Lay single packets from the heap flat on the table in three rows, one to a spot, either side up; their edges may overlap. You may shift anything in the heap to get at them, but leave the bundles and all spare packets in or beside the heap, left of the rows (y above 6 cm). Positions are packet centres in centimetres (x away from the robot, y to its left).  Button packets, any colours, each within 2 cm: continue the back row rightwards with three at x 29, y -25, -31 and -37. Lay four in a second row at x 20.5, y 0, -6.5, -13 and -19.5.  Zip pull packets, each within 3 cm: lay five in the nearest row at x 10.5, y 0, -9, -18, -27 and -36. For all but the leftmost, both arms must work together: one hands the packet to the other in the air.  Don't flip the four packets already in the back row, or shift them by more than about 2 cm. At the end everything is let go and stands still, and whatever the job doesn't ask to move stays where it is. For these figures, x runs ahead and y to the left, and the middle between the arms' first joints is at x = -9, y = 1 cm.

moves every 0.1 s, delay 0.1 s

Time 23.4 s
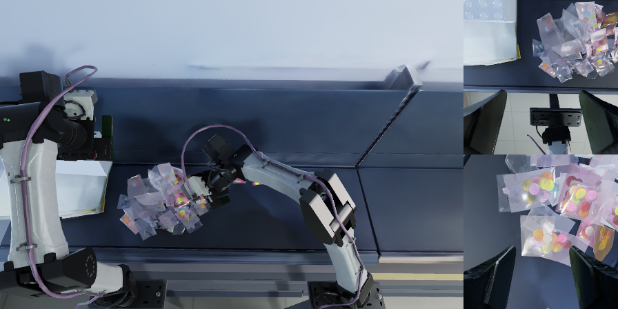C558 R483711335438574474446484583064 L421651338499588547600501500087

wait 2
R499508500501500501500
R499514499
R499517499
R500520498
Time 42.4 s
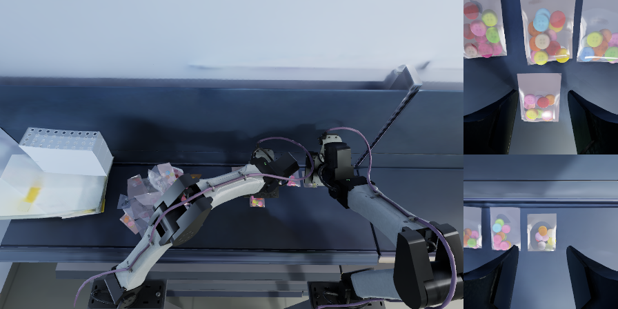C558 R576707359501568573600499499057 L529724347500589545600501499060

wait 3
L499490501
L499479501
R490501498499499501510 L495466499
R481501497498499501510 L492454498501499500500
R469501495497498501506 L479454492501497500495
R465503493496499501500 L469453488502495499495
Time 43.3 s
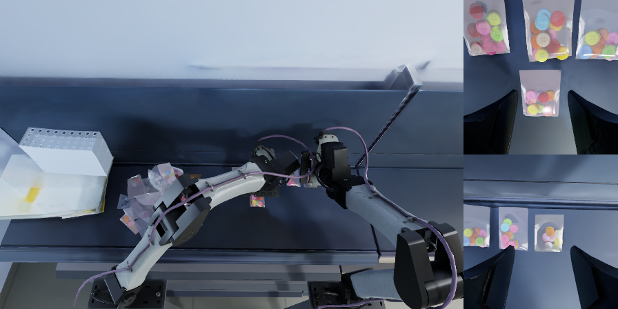C558 R570705360497567574600500504067 L528721346498590544600503499058

R466508489494500501500 L461456486504493498500
R468512486492502500500 L458464486504492498500
R470513485491502499500 L456473488505491498500
R469512486491503499500 L455479492506490499500
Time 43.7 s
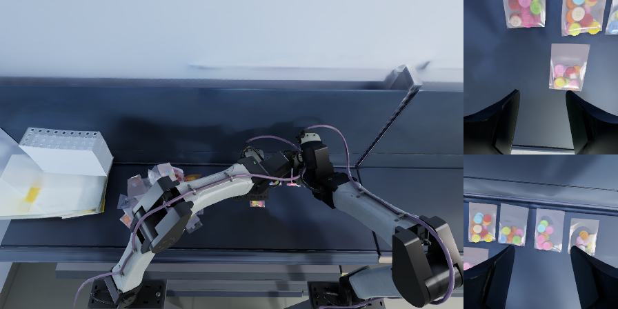C558 R555704359490568573599503510067 L516714338495590542600504504055

R470512486492503499500 L456479494507490498500
R471513486492503498500 L459477496509490496500
R472513486492503498500 L460476496510490496500
R472513486492502497500 L460477496510490496500
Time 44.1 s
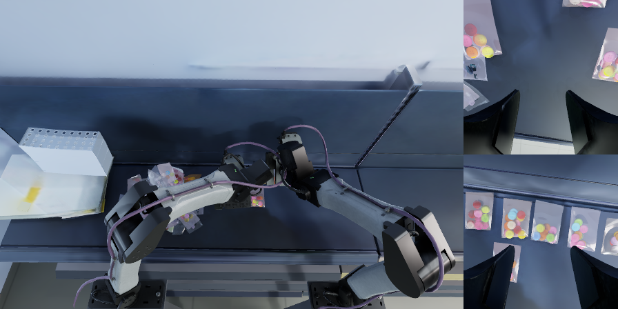C558 R541704357486570571599505514067 L501714332490590542599505512055

R472513486492502497500 L460479496509490497500
R472513486492502497500 L458481496509490497500
R472514486492502497500 L457482495509489498500
R473514487492502496500 L456483494509490498500
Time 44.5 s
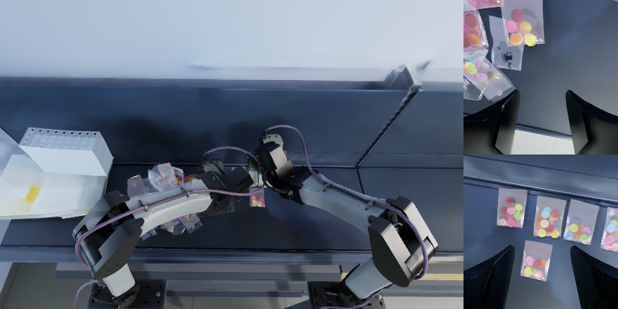C558 R527704355482571568598508518067 L488713327487589544598504521055

R473514487492502496500 L457483494508490498500
R473514487492502495500 L456484493508490499500
R474515487492502495500 L456485492508490499500
R475516487492502495500 L455487490508490500500
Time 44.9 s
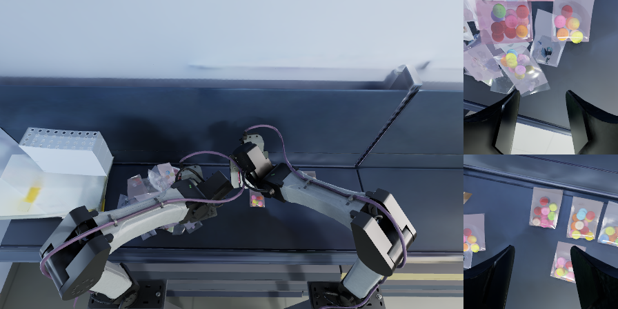C558 R512703353478573565597510521067 L476712323484588545596502529055

R476518486492502494500 L453489490507490501500
R476519486492501494500 L453491490507490501500
R475521487492501494500 L452494488506491502500
R475522487492501493500 L451496486505491502500
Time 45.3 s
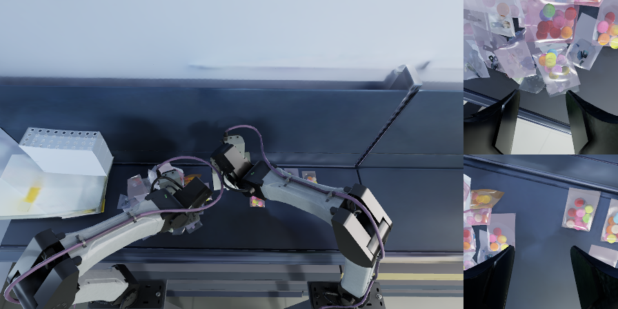C558 R499704351475575562596512524067 L463711319481586547592499538055

R478523488492501493500 L453498486505492503500
R483524487493501493500 L457499487504493504500
R491524488493501493500 L464500488503496505500
R495523490493502492500 L469500491502497505500
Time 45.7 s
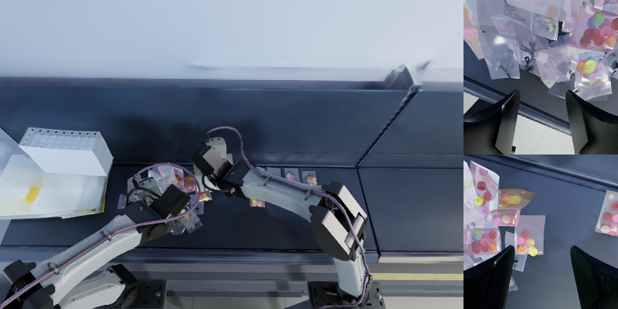C558 R487706349473576559595513527067 L452713315478585548589497546055

R498522492494502493500 L472499492502498505500
R499521492494502493500 L475499493502498505500
R503522490494502493500 L479498494502499504500
R504522491494502493500 L482498495501500504500
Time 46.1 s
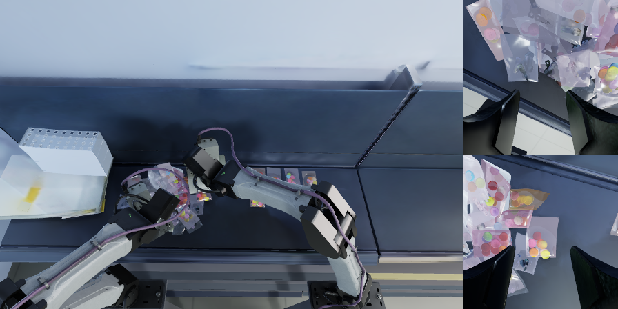C558 R482707349472577558595514527067 L446714313476585547587498549055

R505522491495502493500 L483497496501500504500
R505521492495502493500 L484498496502500504500
R504521492495501493500 L484498495502500503500
R504521492495501493500 L484498495502499503500
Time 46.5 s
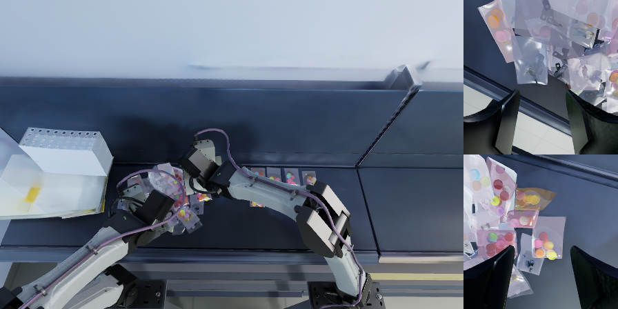C558 R480708349472577557595514527067 L443715312474584547587499550055

R507520493495502493500 L487497497502500503500
R510520493495502493500 L491497497501500503500
R511520493495502493500 L492496498501501503500
R512519493495502493500 L493496498
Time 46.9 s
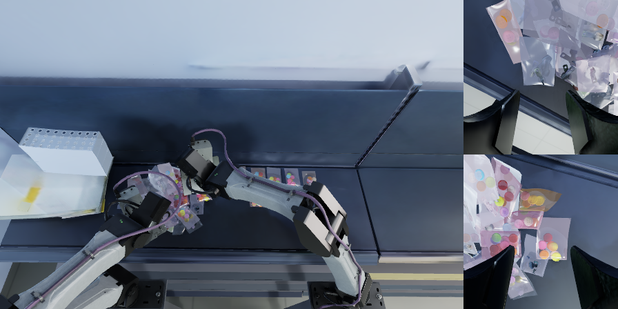C558 R479708349472577557595514528067 L442715312473584547586499551055

R512519493495502493500 L493496498
R512519493495502493500 L493496498
R510517494496502493500 L493496499
R508512496497501495500 L494498499
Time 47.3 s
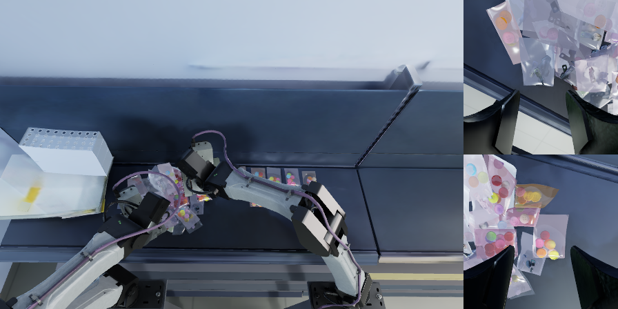C558 R481712347476580555596511526067 L441714312474583549586498550055

R504505498 L495499498
R502499500 L497500499
R500498501
R500497502
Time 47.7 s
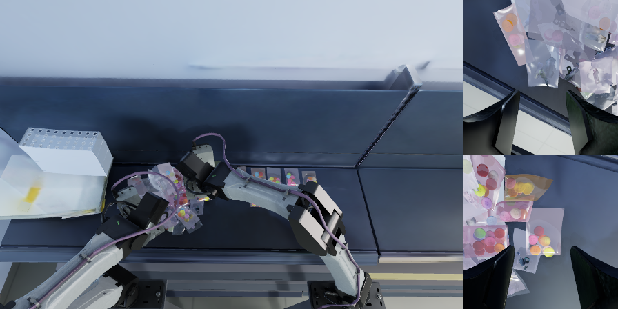C558 R482713346478582553596509526067 L440714311472583548587500550055

R500498502
R500498502
R500498501
R500498501
R500498501
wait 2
R498506503
R496514505500501502500
R496519505 L501509500
R496524505 L500517501500499500500
R498523504 L500516501
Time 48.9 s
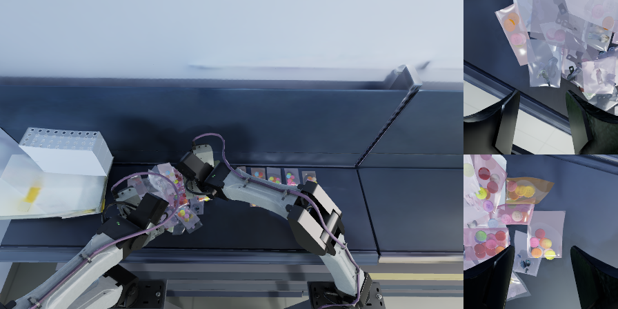C558 R481714347477581554596510526067 L439717310471584547586502550055

R501520502 L503513506503499499500
R502516502 L505511510504499498500
R502514501 L505510509504499498500
R502514501 L505505509503499498500
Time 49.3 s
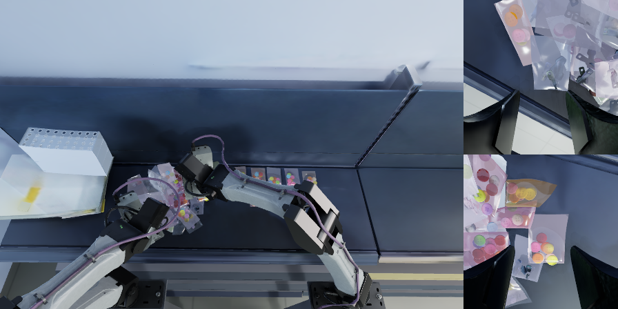C558 R480716348477581554596510526067 L439721309470584546586503550055

R503514501 L505501509504499498500
R503512501 L505499508504499498500
R501509500 L504499507503499498500
R499508500 L504499506503499498500
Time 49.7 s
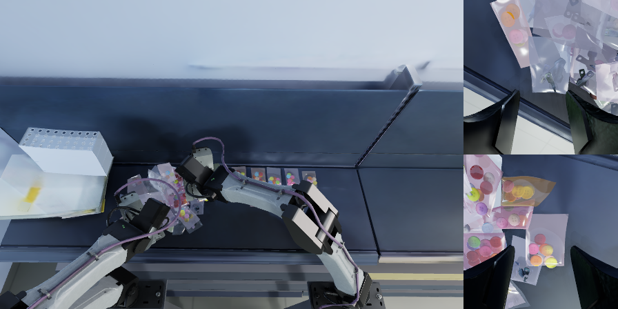C558 R481719347478581554596510525067 L439722310470583546586503550055

R499507500 L504499506503499498500
R499509499 L503500505
R500507499 L502503503
R500504499 L501506502
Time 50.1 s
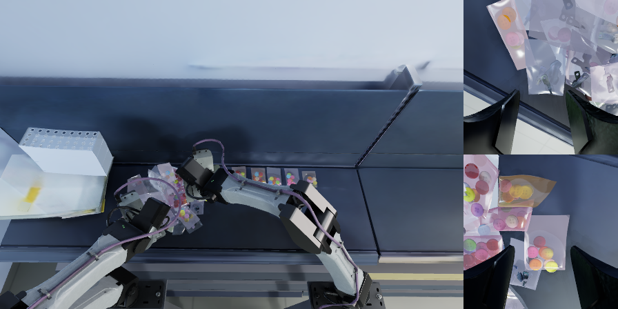C558 R481722347478581554596510525067 L440722311471583548586500551055

L501509501
L501507501
L501504501
hold
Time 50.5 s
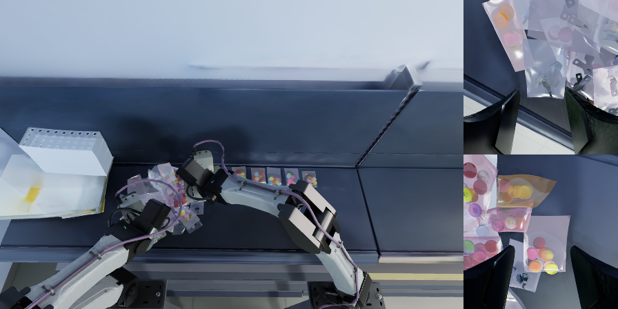C558 R481722347477581554596510525067 L439725311471583548586501551055

R500500499499500500495 L501499502501500500495
R500500499499500500495 L501499501500500500495
R500500499499500500494 L500500500500500500494
R500500499499499500494 L500500500500500500494
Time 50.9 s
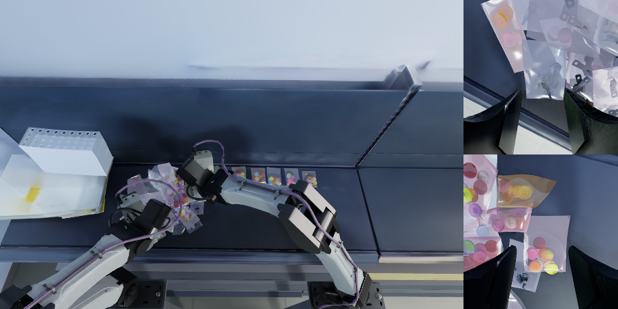C558 R481722347477581554596510525061 L440724311471583548586500551050

R500500499499499500494 L500500500500500500494
R500500499499500500494 L500500500500500500494
R500500500500500499494 L500500500500500500494
R501499500500500499494 L500500500500500500494
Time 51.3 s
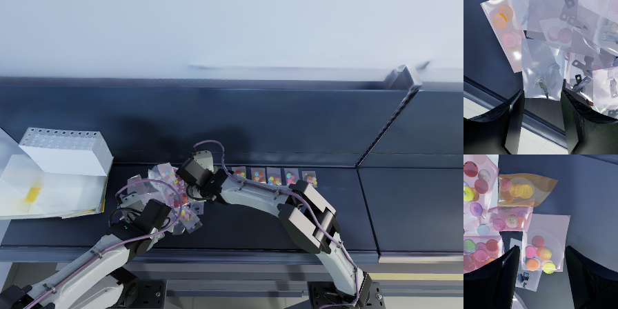C558 R480722347477581554596511525052 L440724311471583548586500551042

R501499500500500499494 L500500500500500500494
R501499500500500499494 L500500500500500500495
R501499500500500499494 L500500500500500500495
R500499500500500499495 L500500500500500500507
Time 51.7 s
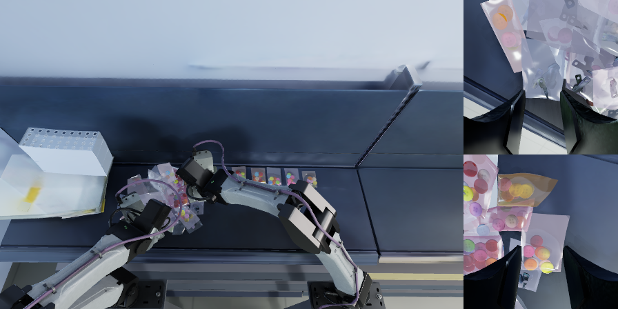C558 R480722347477581553596511525048 L440724311471583548586500551041

R500499500500500500495
R500499501500500500507
hold
hold
